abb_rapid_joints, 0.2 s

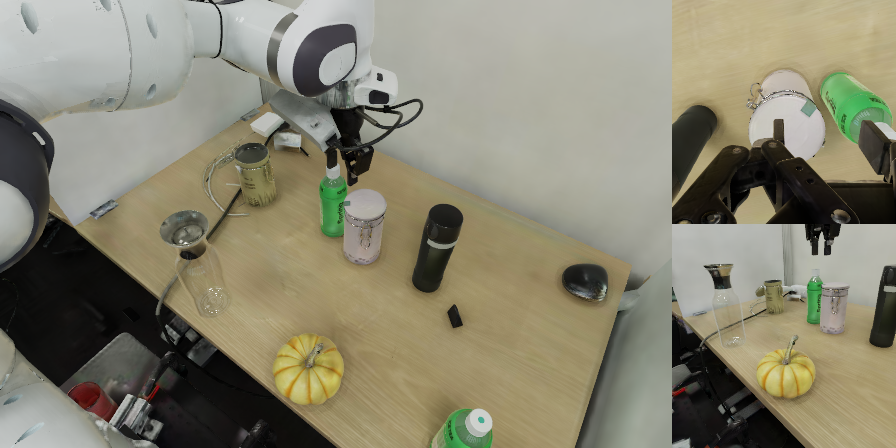R joints 2 5 -8 -107 1 114 10, 592 -50 266, 1 -1 -100, 30 95 0, 58. Camera 102 -364 779, 55 37 -75, 56 -83 0
MoveAbsJ [2.4,5.0,-7.7,-106.7,0.9,113.8,10.4], vmax, fine, tool0;
g_MoveTo 58.2;

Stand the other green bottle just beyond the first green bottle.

MoveAbsJ [4.2,13.5,-6.1,-97.6,2.1,112.6,13.7], vmax, fine, tool0;
g_MoveTo 57.7;
